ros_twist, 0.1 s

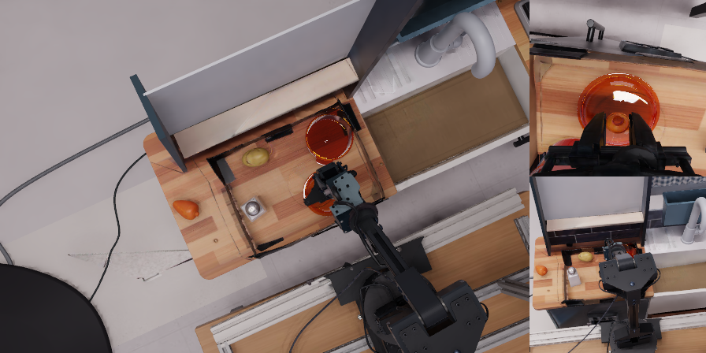R 222 34 41, 2 0 -100, -18 98 0, 21. Camera 222 154 1029, 6 -3 -100, -37 -93 0

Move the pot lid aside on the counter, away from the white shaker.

twist: {linear: {x: 0.011, y: 0.001, z: -0.009}, angular: {x: 0.00, y: 0.00, z: 0.00}}
gripper: {position: 0.011}
